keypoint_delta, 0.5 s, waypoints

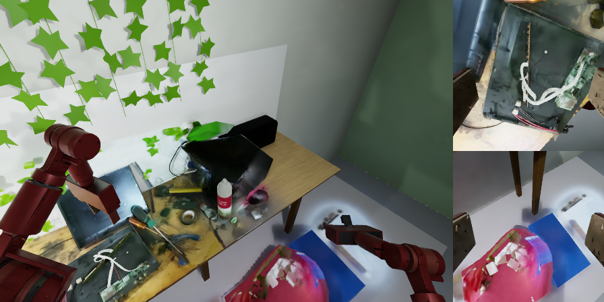R 406 711 462, 0 68 73, 100 1 -1, 74. L -368 551 401, 1 100 0, 90 -1 -44, 74. Base. Camera 739, 0 61 79, 100 0 0

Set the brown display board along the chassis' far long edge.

R500500500500500500500500500 L500500500500500500500500499 B504500497
